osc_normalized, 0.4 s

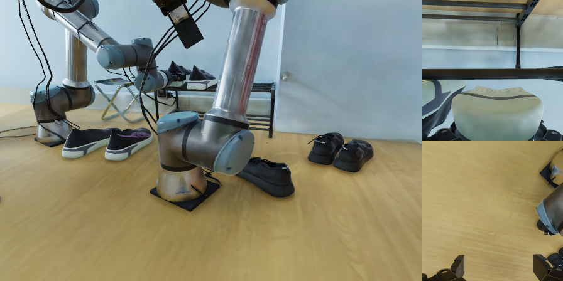R -214 -621 420, 31 -38 -87, 78 62 0, 88. L 429 17 265, 93 38 -3, -38 93 0, 87. Camera -482 -831 426, 76 53 -38, 57 -82 -1

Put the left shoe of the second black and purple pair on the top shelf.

[0.000, 0.000, 0.000, 0.000, 0.000, 0.000, -1.00, 0.047, -0.032, -0.040, -0.022, 0.070, -0.060, -0.09]
